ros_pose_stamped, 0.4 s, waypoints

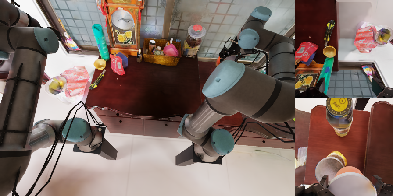R 485 -446 233, 0 0 -100, -9 100 0, 83. L 368 498 427, 49 0 -87, 0 100 0, 87. Camera -184 7 957, 46 2 -89, 8 -100 2
right_pose: {position: {x: 0.4847, y: -0.4456, z: 0.2327}, orientation: {x: 0.045, y: -0.999, z: 0.001, w: 0.000}}
right_gripper: {position: 0.0826}
left_pose: {position: {x: 0.3683, y: 0.4982, z: 0.4271}, orientation: {x: 0.000, y: 0.968, z: 0.000, w: 0.251}}
left_gripper: {position: 0.0872}

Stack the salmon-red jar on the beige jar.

right_pose: {position: {x: 0.4748, y: -0.4973, z: 0.2306}, orientation: {x: 0.000, y: -1.000, z: 0.001, w: -0.001}}
right_gripper: {position: 0.0437}
left_pose: {position: {x: 0.3681, y: 0.4982, z: 0.4273}, orientation: {x: 0.000, y: 0.968, z: 0.000, w: 0.251}}
left_gripper: {position: 0.0876}
